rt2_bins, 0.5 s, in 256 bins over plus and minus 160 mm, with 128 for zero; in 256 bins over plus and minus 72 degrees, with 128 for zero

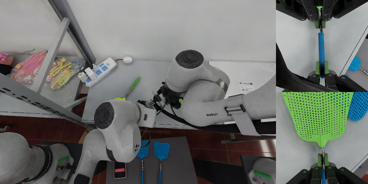R 300 -48 36, 1 -1 -100, -82 -58 0, 9. L 240 36 36, 29 -41 -87, -82 -58 0, 12. Camera 66 71 654, 42 6 -91, 7 -100 -3

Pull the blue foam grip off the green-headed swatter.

0 145 103 130 128 128 128 255 128 128 127 128 128 128 254
